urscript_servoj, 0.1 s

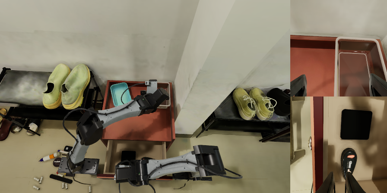R joints 98 92 60 -48 10 2, -15 1 437, 15 18 -97, 98 8 17, 15. L joints -55 121 101 -29 -42 -43, 399 -72 542, 83 -3 -56, 3 -99 10, 73. Camera -103 -37 1345, 50 0 -86, 5 -100 2
servoj([1.7180, 1.6118, 1.0446, -0.8371, 0.1803, 0.0394]) # right
rq_move(217) # right
servoj([-0.9686, 2.1145, 1.7708, -0.5020, -0.7246, -0.7567]) # left
rq_move(66) # left

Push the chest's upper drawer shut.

servoj([1.9736, 1.7996, 1.2127, -1.0537, 0.4274, 0.4001]) # right
rq_move(255) # right
servoj([-0.9249, 1.9405, 1.7775, -0.7916, -0.6852, -0.7239]) # left
rq_move(0) # left
